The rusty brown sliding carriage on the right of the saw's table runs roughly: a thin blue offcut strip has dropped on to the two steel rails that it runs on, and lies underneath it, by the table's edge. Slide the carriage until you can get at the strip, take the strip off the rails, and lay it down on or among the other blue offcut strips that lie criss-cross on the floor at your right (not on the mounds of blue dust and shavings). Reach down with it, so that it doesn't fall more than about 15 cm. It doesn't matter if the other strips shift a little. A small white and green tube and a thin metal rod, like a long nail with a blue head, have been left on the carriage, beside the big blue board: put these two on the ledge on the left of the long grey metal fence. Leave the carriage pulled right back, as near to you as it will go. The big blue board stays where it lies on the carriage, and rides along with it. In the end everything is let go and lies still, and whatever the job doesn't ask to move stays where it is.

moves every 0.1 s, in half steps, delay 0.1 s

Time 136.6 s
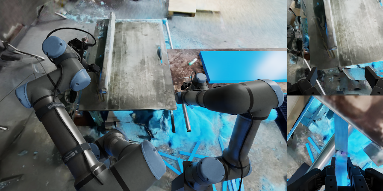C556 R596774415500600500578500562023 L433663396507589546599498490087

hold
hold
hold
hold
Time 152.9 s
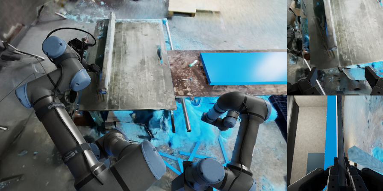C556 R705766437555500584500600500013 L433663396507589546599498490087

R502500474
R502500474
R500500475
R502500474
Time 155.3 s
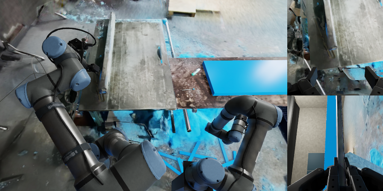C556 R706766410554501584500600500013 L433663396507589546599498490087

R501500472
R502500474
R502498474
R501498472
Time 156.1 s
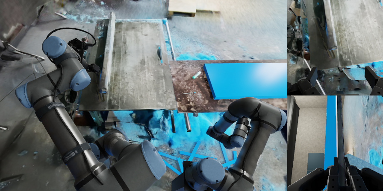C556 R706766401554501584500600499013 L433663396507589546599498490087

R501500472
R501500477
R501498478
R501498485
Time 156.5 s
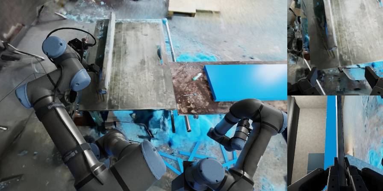C556 R706766397554501584500600499013 L433663396507589546599498490087

R501498485
R501500491
R499498492
R501498496
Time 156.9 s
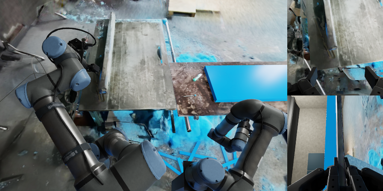C556 R706766395554501584500600499013 L433663396507589546599498490087

R501498496
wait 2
R501500497
R501500496
R499500492
R501500489
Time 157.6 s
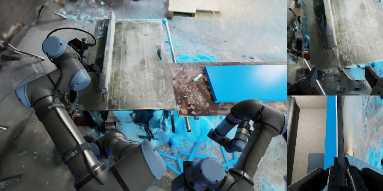C556 R706766395554501584500600499013 L433663396507589546599498490087

R501500485
R501500483
R501500478
R500500475
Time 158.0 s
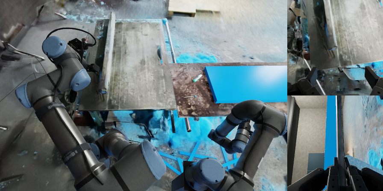C556 R706766393554501584500600499013 L433663396507589546599498490087

R501500472
R501500472
R501500472
R501500472
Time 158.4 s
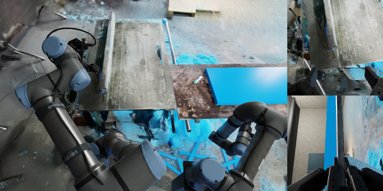C556 R706766389554501584500600499013 L433663396507589546599498490087

R501500472
R501500472
R501500472
R501500472
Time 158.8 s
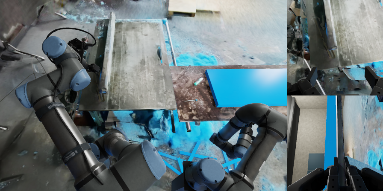C556 R706766384554501584500600499013 L433663396507589546599498490087

R501500472
R501500472
R502500474
R501500472
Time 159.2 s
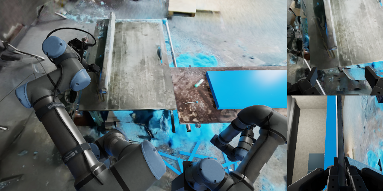C556 R707766380554501584500600499013 L433663396507589546599498490087

R501500472
R501500472
R501500472
R502500474
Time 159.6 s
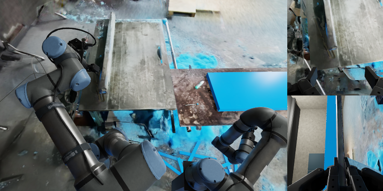C556 R707766375554501584500600500013 L433663396507589546599498490087

R501500472
R501500472
R501500472
R501500472
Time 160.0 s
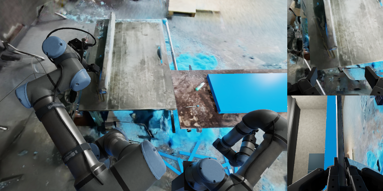C556 R707766370554501584500600500013 L433663396507589546599498490087

R501500472
R501500472
R501500472
R501500472
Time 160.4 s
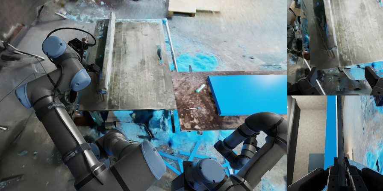C556 R707766366554501584500600500013 L433663396507589546599498490087

R501500472
R501500472
R501500472
R501500472
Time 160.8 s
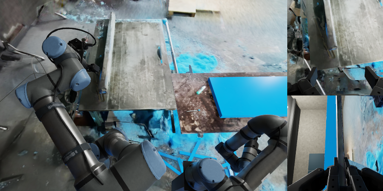C556 R707766361554501584500600500013 L433663396507589546599498490087

R501500472
R501500472
R501500472
R501500472
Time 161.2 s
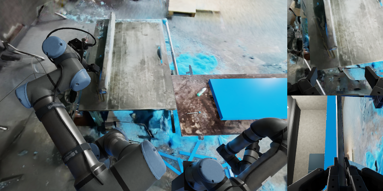C556 R707766357554501584500600500013 L433663396507589546599498490087

R501500472
R501500472
R501500472
R501500472
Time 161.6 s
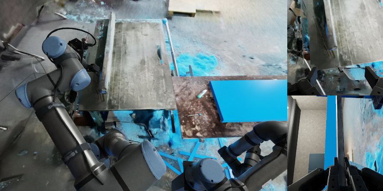C556 R707766353554501584500600500013 L433663396507589546599498490087

R500500475
R500500475
R501500478
R501500478
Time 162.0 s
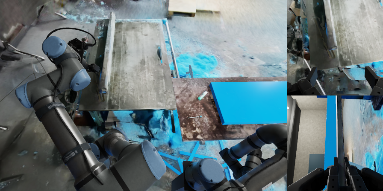C556 R708766348554501584500600500013 L433663396507589546599498490087

R501500483
R499500485
R499500492
R500500494
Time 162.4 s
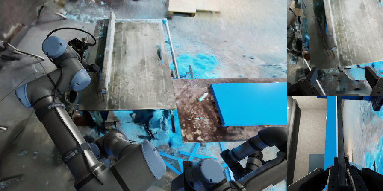C556 R708767345554501584500600500013 L433663396507589546599498490087

hold
hold
hold
hold
R499500498500500500527 L509504501500500500462
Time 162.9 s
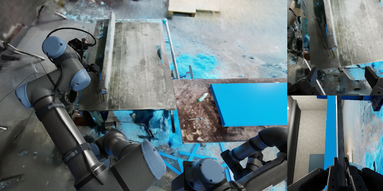C556 R708767345554501584500600500013 L433663396507589546599498490087

R499500498500500500527 L520508502498502501462
R499500498500500500527 L547522508496506501462
R500502500500500500518 L566530509494508502477
R500502500500500500506 L598546516495510504493
